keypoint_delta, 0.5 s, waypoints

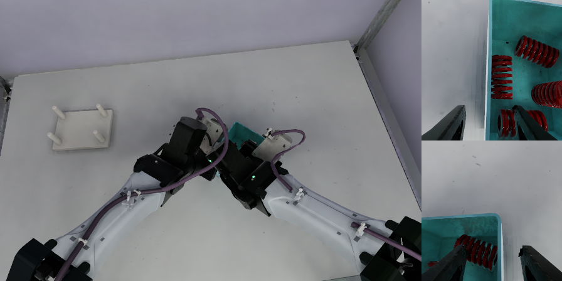R 128 683 269, 33 66 68, 80 18 -57, 44. L 7 695 268, 45 77 45, 82 -16 -55, 44. Camera 761, 0 92 40, 100 0 0

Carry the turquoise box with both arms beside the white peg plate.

R505524509520504488488494512 L508508507484496521519487499
